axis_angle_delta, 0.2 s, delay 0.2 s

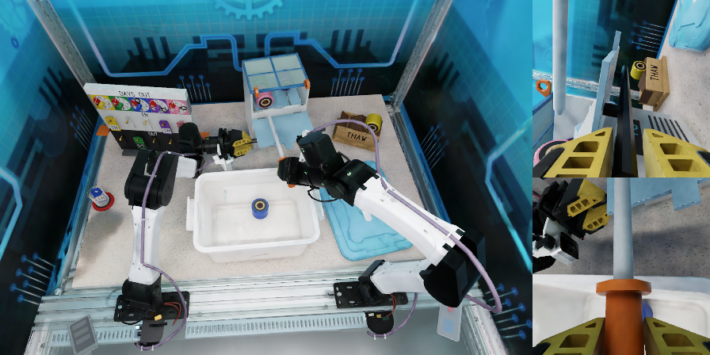R 287 -81 228, 58 45 -68, 13 -87 -47, 21. L 451 23 145, 2 -100 3, -20 -4 -98, 18. Camera -183 2 945, 53 -3 -85, -5 -100 0

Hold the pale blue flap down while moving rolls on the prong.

right position: 0.8 0.3 1.8; rotation: 0.65 -0.75 -0.14 3.8; gripper: 0.0
left position: 0.0 0.0 0.0; gripper: 1.7
